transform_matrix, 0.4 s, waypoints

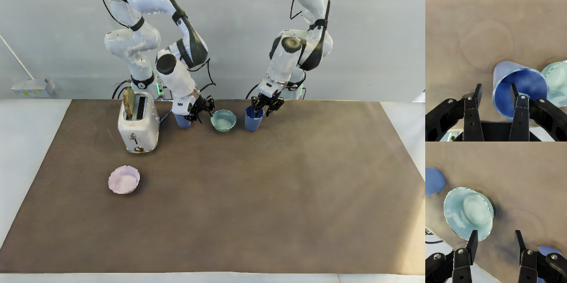R 372 -59 112, -17 34 -92, 39 -84 -38, 49. L 332 190 95, 1 -12 -99, 8 -99 12, 48. Camera 1047 -36 891, -58 1 -82, 0 100 1
right matrix: 0.905 0.389 -0.171 0.372 0.425 -0.837 0.345 -0.059 -0.009 -0.385 -0.923 0.112; gripper: 0.049
left matrix: 0.997 0.079 0.011 0.332 0.080 -0.990 -0.117 0.190 0.002 0.117 -0.993 0.095; gripper: 0.048

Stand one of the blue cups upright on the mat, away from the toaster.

right matrix: 0.911 0.382 -0.154 0.355 0.412 -0.847 0.338 -0.044 -0.002 -0.371 -0.929 0.089; gripper: 0.048
left matrix: 0.997 0.078 0.014 0.332 0.079 -0.990 -0.117 0.190 0.005 0.118 -0.993 0.097
